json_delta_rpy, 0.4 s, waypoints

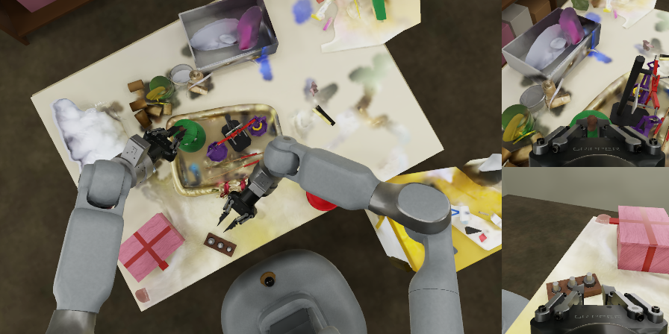R 421 10 71, -30 80 -53, 94 35 1, 23. L 696 -30 199, 26 -59 -76, -91 -41 1, 13. Camera 469 -108 1263, 5 -3 -100, -47 -88 0

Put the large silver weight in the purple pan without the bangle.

{"right": {"position": {"x": -20.5, "y": 45.5, "z": -31.3}, "rotation": {"roll": -0.2, "pitch": 0.0, "yaw": 1.7}, "grip": 0.21}, "left": {"position": {"x": -0.1, "y": 0.0, "z": -0.2}, "rotation": {"roll": 0.0, "pitch": 0.1, "yaw": 0.0}, "grip": 0.00}}
